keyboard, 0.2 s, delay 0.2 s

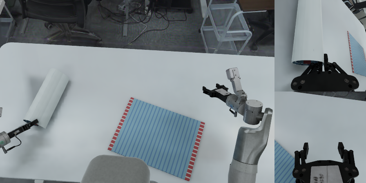R 352 993 559, -34 57 75, 94 16 30, 66. L -469 1100 431, 63 40 67, 65 -74 -17, 3. Camera 1176, 1 88 48, 100 -1 0

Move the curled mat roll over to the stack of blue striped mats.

R> a21 f5 s3 k1 e1 j3 x7 L> d24 w11 q2 x3
